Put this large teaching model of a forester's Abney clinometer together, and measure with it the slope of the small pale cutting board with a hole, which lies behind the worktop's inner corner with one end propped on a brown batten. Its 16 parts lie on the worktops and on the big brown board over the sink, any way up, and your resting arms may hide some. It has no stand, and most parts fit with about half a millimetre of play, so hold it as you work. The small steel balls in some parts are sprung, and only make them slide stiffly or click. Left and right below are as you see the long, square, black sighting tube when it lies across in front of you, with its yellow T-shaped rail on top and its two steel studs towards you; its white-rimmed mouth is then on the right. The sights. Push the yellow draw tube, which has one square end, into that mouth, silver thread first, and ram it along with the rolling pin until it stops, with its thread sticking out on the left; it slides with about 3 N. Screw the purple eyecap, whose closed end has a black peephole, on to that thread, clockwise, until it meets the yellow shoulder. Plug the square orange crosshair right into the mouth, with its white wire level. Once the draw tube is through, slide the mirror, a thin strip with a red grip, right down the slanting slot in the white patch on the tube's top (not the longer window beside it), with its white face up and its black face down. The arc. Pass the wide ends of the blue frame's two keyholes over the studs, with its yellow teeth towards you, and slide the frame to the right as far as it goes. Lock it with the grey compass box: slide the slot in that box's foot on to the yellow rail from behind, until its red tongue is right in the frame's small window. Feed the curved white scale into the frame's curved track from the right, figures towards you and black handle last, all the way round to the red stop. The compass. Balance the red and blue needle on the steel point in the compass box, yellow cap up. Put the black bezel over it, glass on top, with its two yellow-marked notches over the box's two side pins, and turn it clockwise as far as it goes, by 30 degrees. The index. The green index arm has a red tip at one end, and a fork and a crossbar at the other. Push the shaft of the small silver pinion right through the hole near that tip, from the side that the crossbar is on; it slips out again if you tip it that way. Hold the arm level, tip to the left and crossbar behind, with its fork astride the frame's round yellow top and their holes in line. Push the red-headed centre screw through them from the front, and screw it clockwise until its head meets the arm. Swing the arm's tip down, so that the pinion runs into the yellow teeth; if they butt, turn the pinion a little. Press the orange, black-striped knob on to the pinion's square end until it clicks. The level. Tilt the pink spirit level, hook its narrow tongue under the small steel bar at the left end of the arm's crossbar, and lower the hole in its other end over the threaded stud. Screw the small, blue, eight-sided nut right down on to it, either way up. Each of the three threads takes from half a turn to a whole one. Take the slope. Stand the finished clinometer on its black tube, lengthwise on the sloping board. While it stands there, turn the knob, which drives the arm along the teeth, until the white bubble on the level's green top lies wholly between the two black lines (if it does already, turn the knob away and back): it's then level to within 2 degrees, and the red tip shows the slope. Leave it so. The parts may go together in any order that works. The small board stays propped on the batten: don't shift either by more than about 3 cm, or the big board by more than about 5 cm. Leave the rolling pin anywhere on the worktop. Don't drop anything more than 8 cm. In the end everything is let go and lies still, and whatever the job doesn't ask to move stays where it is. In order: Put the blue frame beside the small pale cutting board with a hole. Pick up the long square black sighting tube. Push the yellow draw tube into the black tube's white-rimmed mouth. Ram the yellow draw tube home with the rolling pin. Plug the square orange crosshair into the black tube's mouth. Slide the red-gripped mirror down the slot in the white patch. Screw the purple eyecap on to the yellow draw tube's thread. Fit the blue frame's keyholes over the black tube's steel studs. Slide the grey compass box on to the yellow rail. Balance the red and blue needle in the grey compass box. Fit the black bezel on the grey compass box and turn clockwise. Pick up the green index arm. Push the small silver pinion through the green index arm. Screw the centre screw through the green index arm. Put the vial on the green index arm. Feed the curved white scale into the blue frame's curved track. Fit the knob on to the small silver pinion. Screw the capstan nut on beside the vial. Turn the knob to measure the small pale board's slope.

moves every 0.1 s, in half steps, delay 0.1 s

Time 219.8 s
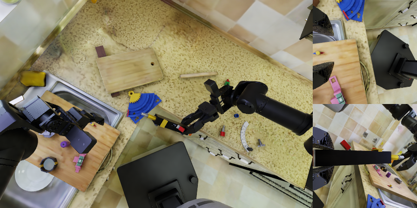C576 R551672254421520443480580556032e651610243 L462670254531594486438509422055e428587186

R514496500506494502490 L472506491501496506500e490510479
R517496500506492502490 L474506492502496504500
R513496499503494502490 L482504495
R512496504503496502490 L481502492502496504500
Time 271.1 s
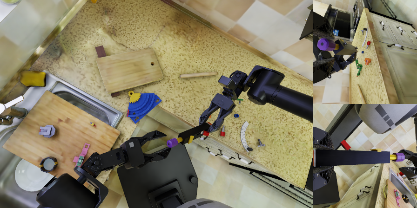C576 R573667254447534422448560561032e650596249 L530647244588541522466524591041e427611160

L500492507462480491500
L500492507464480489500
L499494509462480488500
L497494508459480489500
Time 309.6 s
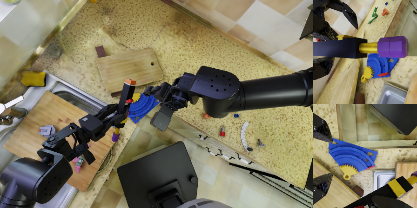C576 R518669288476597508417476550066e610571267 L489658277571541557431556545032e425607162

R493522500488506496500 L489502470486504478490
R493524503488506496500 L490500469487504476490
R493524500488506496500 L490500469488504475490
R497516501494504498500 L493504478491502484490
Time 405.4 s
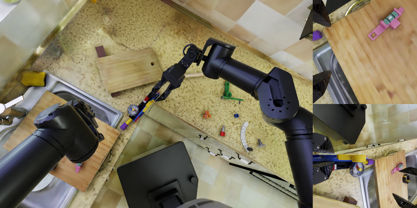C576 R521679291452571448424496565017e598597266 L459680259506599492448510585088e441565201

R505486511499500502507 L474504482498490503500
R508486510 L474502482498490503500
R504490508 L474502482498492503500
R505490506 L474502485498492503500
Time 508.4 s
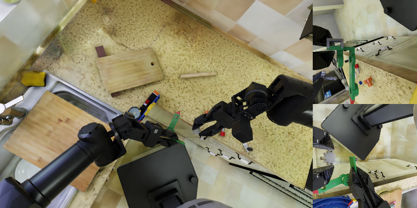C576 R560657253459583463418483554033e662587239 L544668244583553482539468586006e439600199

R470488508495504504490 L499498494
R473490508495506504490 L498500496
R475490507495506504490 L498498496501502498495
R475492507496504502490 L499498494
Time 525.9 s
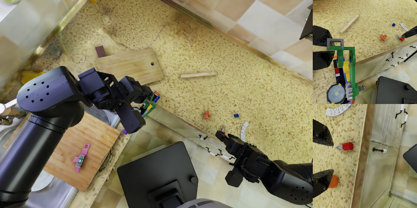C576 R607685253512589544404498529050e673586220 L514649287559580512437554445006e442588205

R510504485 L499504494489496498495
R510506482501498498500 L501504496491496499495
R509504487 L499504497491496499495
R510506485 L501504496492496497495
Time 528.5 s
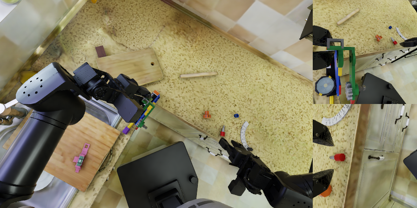C576 R613689246513587548404500527046e673587218 L512650284562579501444544430006e444590206

R500518510
R501514513
R501514513
R499512512
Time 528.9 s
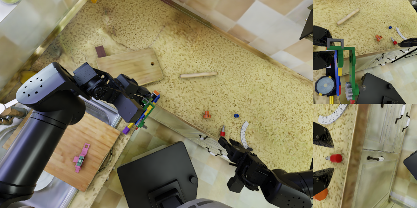C576 R614692247513587547404500527044e673588219 L512650284562579501444544430006e444590206

R499512512
R498512511
R498510511
R499508509501500498500
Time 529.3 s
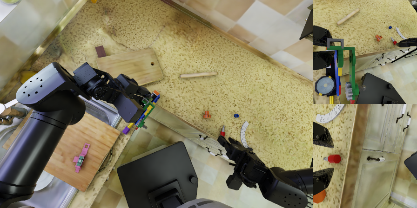C576 R614695249513587547404500527044e672589220 L512650284562579501444544430006e444590206

R499508509
R497504508
R497502508
R498504506
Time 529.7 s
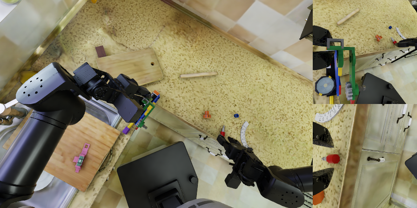C576 R615696249514587548404501527044e672591221 L512650284562579501444544430006e444590206

R498506506
R498506506
R498506506
R497506508
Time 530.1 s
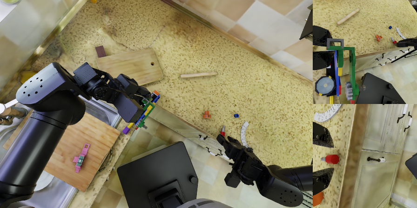C576 R615697250514587548404501527044e672591221 L512650284562579501444544430006e444590206

R497506508
R497506508
R497506508
R497506508
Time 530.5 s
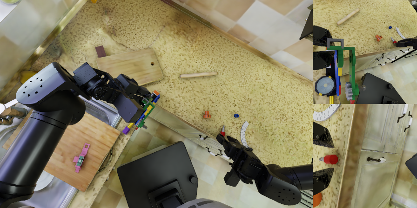C576 R615699251514587548404501527044e671592222 L512650284562579501444544430006e444590206

R497504508
R497502505502498501460
R497500505502498501460
R498500503500500500465
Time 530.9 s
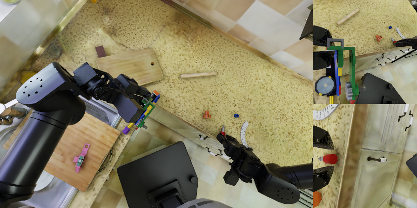C576 R615699252513587548404500526021e671592222 L512650284562579501444544430006e444590206

R499500502500500500479
R499500502500500500479
R497500501500500500479
hold
hold
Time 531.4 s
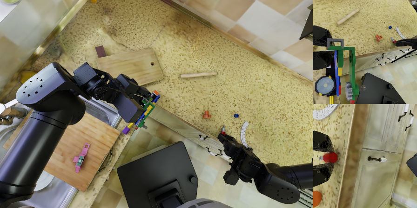C576 R615699252514587548404500527022e671592222 L512650284562579501444544430006e444590206

hold
hold
R500488500
R500476500
R502468501
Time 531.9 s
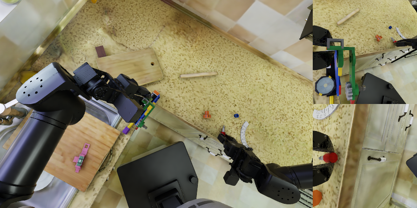C576 R615698252513587548404500526022e671592222 L512650284562579501444544430006e444590206

R501472503
R499472504
R495470507501498498490
R494468508
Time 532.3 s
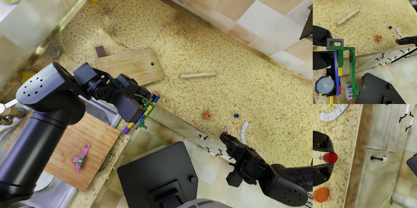C576 R614693252513587548403501526022e673588219 L512650284562579501444544430006e444590206

R492468509503498499490 L502500501
R493468507503498499490
R494472508 L499500502
R489478512501496498490 L499500502
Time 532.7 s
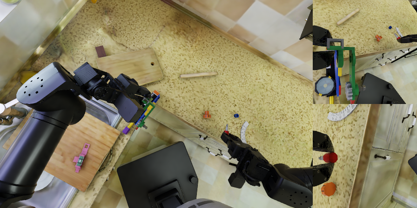C576 R613687253513586549403501524022e674585218 L512650284562579501444544430006e444590207

R481484516502492497490 L501500503500498500495
R478484518504490498490 L502500504
R476486517504492498490 L501500506
R476486517502492497490 L499500504
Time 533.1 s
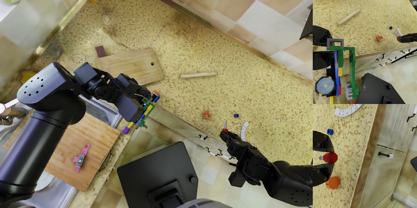C576 R609684255512585551402503519022e673585219 L512650285562579501445544429006e444590207

R473486518502492497490 L499500504
R483488515503494499490
R479492510503492499490 L501500503
R478494511502490497490 L501500503
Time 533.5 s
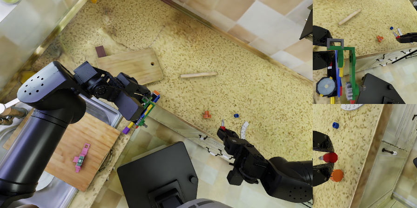C576 R605682258511585552401504513022e672587221 L512650286561579501445544429006e445590207

R471492514502490497490 L502500504503500499495
R473492515502490497490 L502500504
R471494514502490497490 L501500503
R473494515502490497490 L497500505
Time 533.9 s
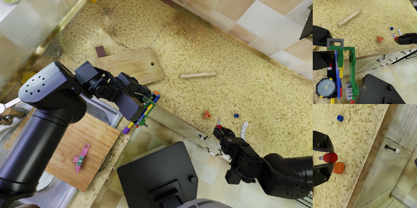C576 R599681260509584554400507506022e671590224 L513650286562579502445545429006e445590207

R480496511504492498490 L498500506
R482496509504492498490
R477498506501490496490 L501502503
R471496507501488496490
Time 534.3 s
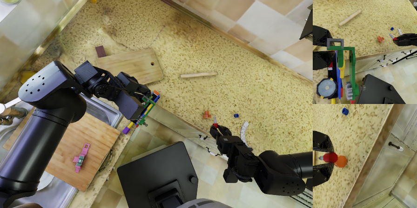C576 R595681261507583555400509499022e668592228 L513651287562579502445545429006e446590208

R469494510502488497490 L501502503502498501495
R472494510502488497490 L502502504
R474494509502490497490 L499500504
R475494507502490497490 L497502505
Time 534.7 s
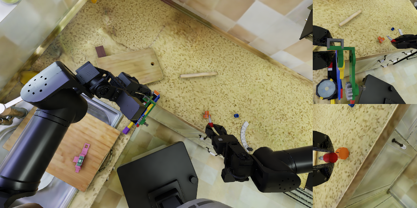C576 R589681263504583556401511491022e666595232 L513651287561579503446545429006e446590208

R472494505502488497490 L498502503
R471494507502488497490 L501504503
R470494508501488496490 L501504503
R472494510501488496490 L501504503
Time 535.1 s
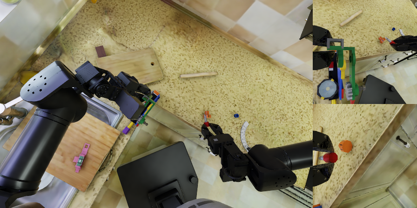C576 R583680263502582557403514482022e663597235 L513652288561579503446545429006e446590208

R474492509502490497490 L501502503
R477494506502490497490 L499502504
R474494506502488497490 L499504504
R471492507502488497490 L499504502
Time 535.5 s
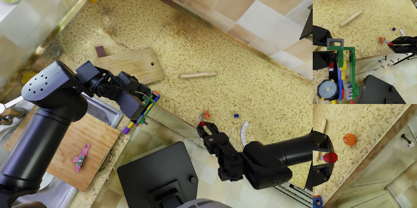C576 R578679264499582557405517474022e659599239 L513652288561579503446545429006e447591208

R471492507502488497490 L499504502
R471492507502488497490 L501504503
R478494507502490497490 L501504503
R477494506502490497490
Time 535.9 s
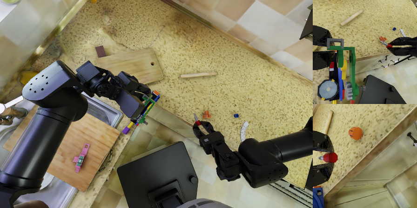C576 R572678265496582558408519466022e655601243 L513653288561579503446545429006e447591209

R474494506503490495490 L499504502501498498495
R471492507503488495490 L501504503
R469492506502488497490 L497506501
R471492507502488497490 L496504502
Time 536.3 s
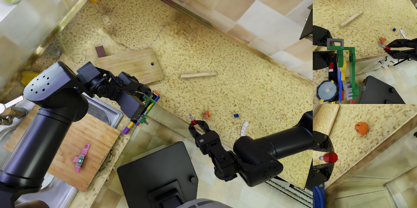C576 R567677265494581558412523459022e651602246 L513654288562578504446546429006e447592209

R477492506502490497490 L498504503
R478492507504490498490 L498504503
R475492505503490495490 L500504500
R471492504503488495490 L498504499
